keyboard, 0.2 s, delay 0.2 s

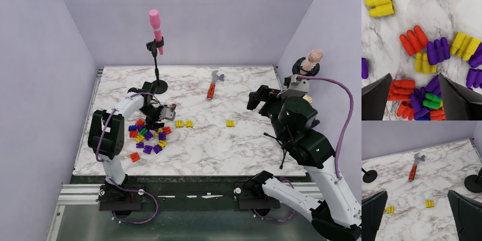R 291 544 420, 3 15 99, 98 18 -6, 87. L -109 879 495, 50 86 -6, -16 2 -99, 65. Camera 947, 0 86 51, 100 0 0

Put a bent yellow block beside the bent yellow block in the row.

L> a3 f1 s1
